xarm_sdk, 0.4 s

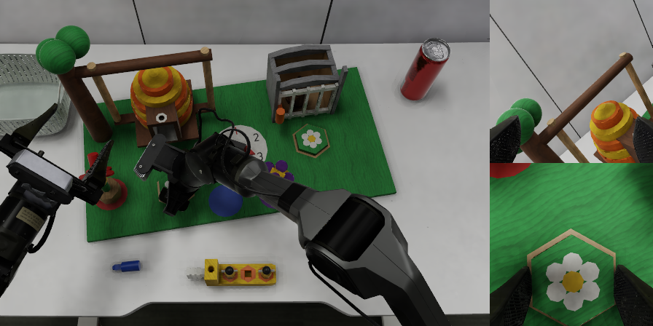R 338 133 28, 14 39 -91, 94 -34 0, 59. L 315 231 290, 93 -34 -11, -35 -77 -53, 81. Camera -1 -8 889, 41 1 -91, 2 -100 0
right.set_servo_cartesian([337.6, 132.5, 28.0, 179.9, -24.7, 70.1])
right.set_gripper_position(503)
left.set_servo_cartesian([315.0, 230.7, 289.7, -101.8, -57.2, -100.3])
left.set_gripper_position(686)

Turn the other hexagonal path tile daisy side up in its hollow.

right.set_servo_cartesian([337.5, 132.2, 29.2, 179.8, -24.1, 70.1])
right.set_gripper_position(647)
left.set_servo_cartesian([315.1, 230.7, 289.8, -101.8, -57.3, -100.4])
left.set_gripper_position(695)
